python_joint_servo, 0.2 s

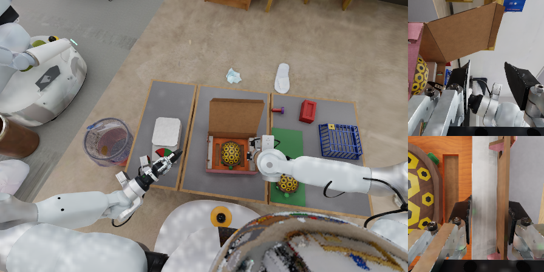R joints 18 46 -83 116 127 -5 62, 411 -120 284, 37 3 -93, 10 -100 0, 27. L joints -23 -4 124 -116 -145 -12 62, 326 203 452, 76 -65 0, 0 1 100, 37. Camera 129 67 1183, 36 6 -93, 14 -99 -1
right.servo_j([0.307, 0.802, -1.443, 2.019, 2.216, -0.089, 1.079])
right.gripper.move(0.027)
left.servo_j([-0.399, -0.065, 2.170, -2.023, -2.532, -0.218, 1.087])
left.gripper.move(0.037)

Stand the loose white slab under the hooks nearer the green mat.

right.gripper.move(0.023)
left.gripper.move(0.035)
